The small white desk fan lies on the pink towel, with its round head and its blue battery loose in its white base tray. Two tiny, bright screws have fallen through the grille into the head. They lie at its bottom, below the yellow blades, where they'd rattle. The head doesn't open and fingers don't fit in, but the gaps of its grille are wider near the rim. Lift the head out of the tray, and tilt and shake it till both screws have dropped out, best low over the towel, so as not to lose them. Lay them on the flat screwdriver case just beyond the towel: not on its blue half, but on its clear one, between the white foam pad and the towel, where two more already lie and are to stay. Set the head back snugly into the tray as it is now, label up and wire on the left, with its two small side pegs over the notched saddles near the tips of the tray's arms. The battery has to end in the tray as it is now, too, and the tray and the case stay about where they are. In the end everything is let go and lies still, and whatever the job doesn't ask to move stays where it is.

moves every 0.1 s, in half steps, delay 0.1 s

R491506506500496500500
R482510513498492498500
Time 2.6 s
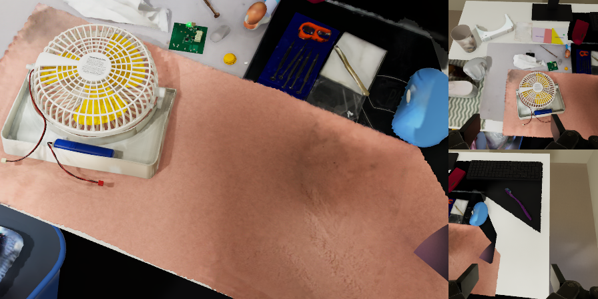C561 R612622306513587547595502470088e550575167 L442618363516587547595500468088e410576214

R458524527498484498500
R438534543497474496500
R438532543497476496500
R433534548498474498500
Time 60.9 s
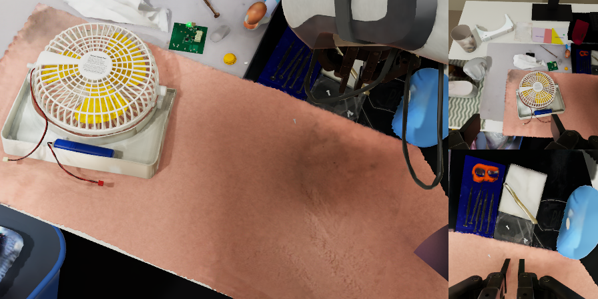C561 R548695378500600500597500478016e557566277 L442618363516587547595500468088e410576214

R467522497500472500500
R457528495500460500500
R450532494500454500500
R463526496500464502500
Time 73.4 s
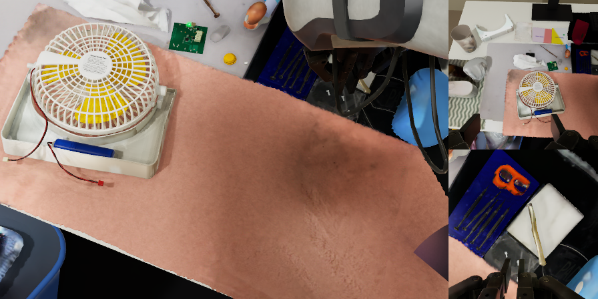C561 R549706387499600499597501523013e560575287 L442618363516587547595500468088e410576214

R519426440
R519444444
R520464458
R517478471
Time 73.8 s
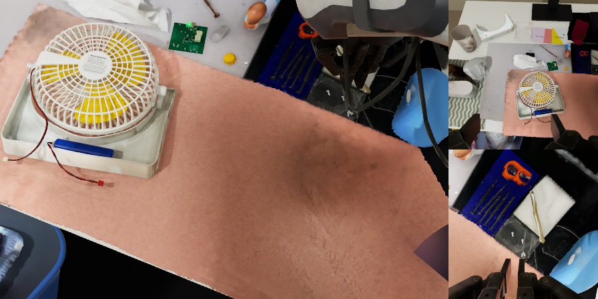C561 R550697381498600499597503522013e562568281 L442618363516587547595500468088e410576214

R517486481501500494500
R516488487501500494500
R514488490503500493500
R513488490503500493500
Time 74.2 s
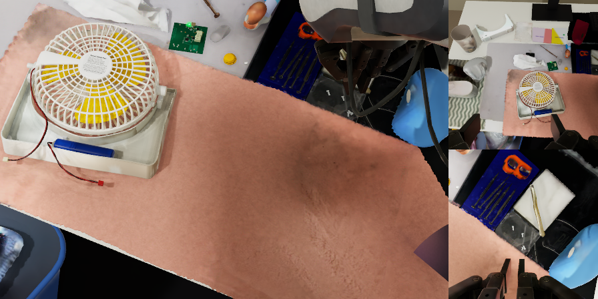C561 R550697380498600499597503522013e562567280 L442618363516587547595500468088e410576214

R509488492
R503492495
R502496500
R501502504
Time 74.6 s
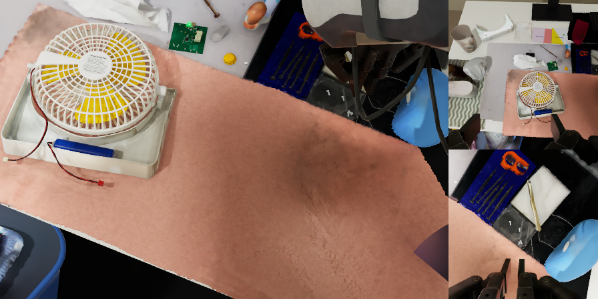C561 R552695378500600499597500523013e562565278 L442618363516587547595500468088e410576214

R501504506
R501506506
R501504506
R501504506
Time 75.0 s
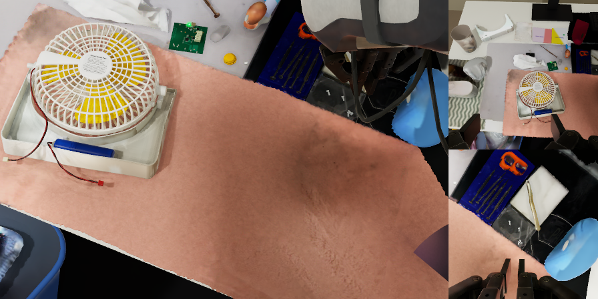C561 R552695378500600500598500522013e562565277 L442618363516587547595500468088e410576214

R501504504
R499504504
R499504504
R499504504
R499504504
R499504504
R499504504
R499502504
R499500504
R499498504
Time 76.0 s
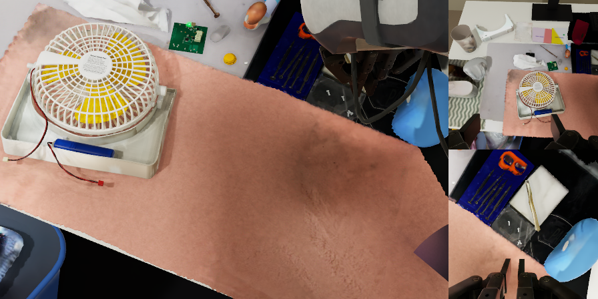C561 R552696378500600500598500522013e562565278 L442618363516587547595500468088e410576214

R499498504
hold
hold
hold
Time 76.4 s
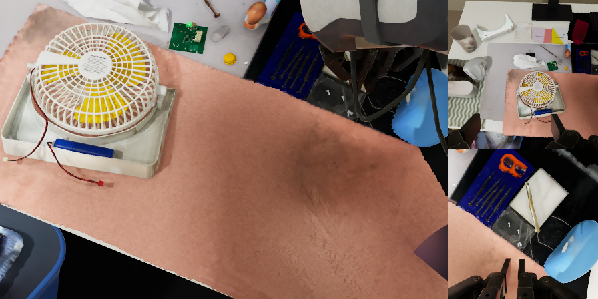C561 R552695379500600500598499522013e562565278 L442618363516587547595500468088e410576214

done
